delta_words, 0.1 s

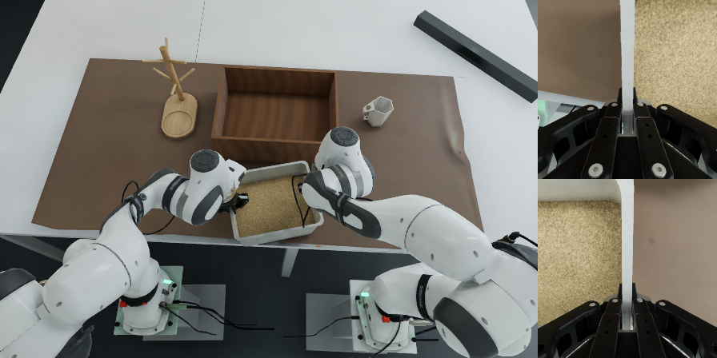R 150 1046 444, -11 99 -4, 97 12 20, 9. L -112 1051 393, 10 99 0, 98 -10 19, 9. Camera 1139, 0 90 43, 100 -1 0

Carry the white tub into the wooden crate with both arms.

R left 7 up 37 away 3 tipaway 0 close 9 L right 7 up 40 away 5 tipaway 1 tipright 1 close 9
